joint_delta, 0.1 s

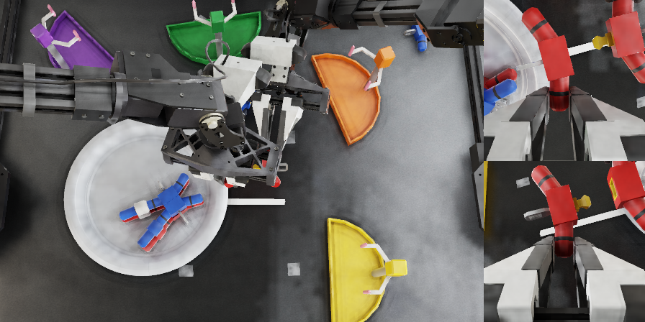R joints -36 45 -2 58 94 -130, 77 -47 54, -93 15 -33, 21 96 -17, 14. L joints 7 21 6 -11 61 -63, 22 17 87, -16 -8 -98, -25 -96 12, 13. Camera -160 2 802, 28 0 -96, 0 -100 0

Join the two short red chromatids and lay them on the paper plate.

R501490498504498499486 L501493497499499498487
